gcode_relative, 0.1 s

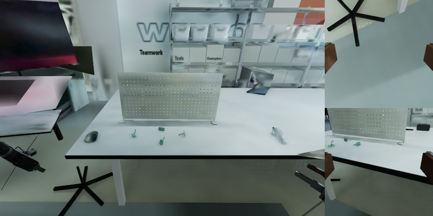R 513 -528 166, 91 41 -6, 41 -91 -1, 74. L 676 577 40, 43 -7 -90, -42 -90 -13, 74. Base. Camera 122 -2 606, 90 -2 -43, -2 -100 1

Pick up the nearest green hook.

T2 G91 G1 X2.8 Y-44.9 Z7.2 A0.9 B1.7 C-3.3 S74.0
